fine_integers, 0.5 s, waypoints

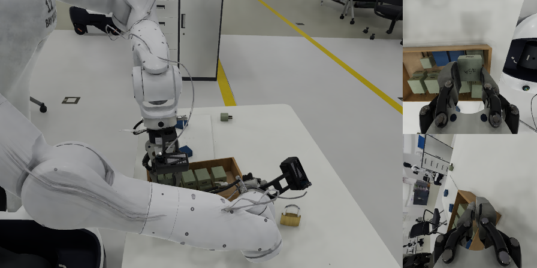R 543 -87 72, 28 88 -39, 38 -48 -79, 0. L 324 -81 88, 2 -29 -96, -100 -9 1, 41. Camera 344 -656 612, 10 83 -55, 99 -12 0
54315,-8657,7237,-20010,-2291,-5447,0,32389,-8142,8817,21600,-19634,3180,4076

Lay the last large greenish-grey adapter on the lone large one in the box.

53789,-8788,6462,-20160,-2245,-5239,0,32185,-8178,5750,21635,-19640,3225,2644
